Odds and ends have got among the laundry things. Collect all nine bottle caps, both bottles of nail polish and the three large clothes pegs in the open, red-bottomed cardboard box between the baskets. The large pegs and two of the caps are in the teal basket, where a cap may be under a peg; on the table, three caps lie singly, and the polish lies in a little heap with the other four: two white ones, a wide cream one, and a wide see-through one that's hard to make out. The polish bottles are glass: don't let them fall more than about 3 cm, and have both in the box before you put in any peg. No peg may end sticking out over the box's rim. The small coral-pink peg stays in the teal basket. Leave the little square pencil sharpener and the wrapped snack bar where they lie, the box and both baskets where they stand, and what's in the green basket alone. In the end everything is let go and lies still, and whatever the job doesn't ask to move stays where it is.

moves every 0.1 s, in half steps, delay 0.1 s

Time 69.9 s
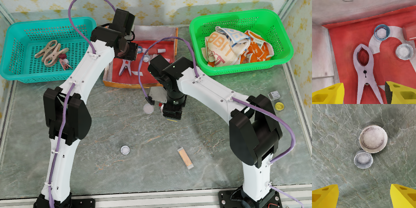C567 R518700330505600501523498597056 L470691386501588548598508484044

R494512500498506508500 L473370482510530499500
R494508500498506508500 L445390485510526499500
R494506500498506508500 L423408484508524500500
R496506498496506508500 L445426487508520498500
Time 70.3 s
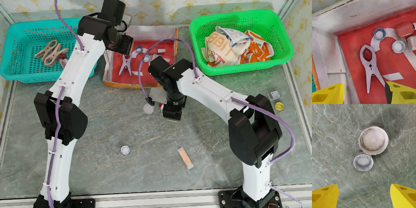C567 R518701330505600501523498597056 L467679385506587549596508473044

R496506498496506508500 L449440489508520498500
R496504498496506508500 L448456491508522500500
R496504498496506508500 L438462493508524500500
R496504498496506508500 L452456497512520499500
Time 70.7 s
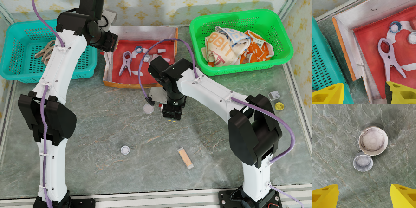C567 R517701330504600501523498597056 L454675384507588547594510467044

R496504498496506508500 L444450505516520497500
R496504498496506508500 L443450511520522497500
R498504498496506506500 L437452515522524497500
R498502498498504504500 L457450516522522497500
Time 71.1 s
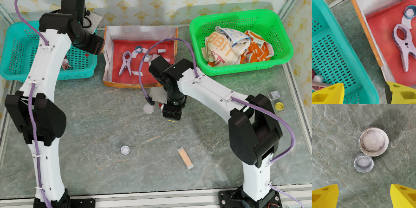C567 R517701330503600500524499597056 L443677383508589544592510463044

L451452519524522499500
L451454521526524499500
L439462521526524499500
L457456520524520499500
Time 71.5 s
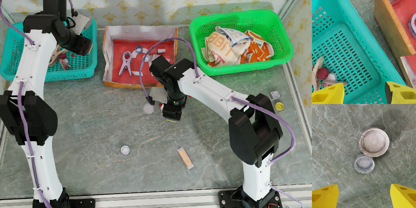C567 R517702330502600499525500597056 L432679384510589544590511458044

L449454521526520499500
L449458525528522500500
L440466527528524502500
L457470524524520501500
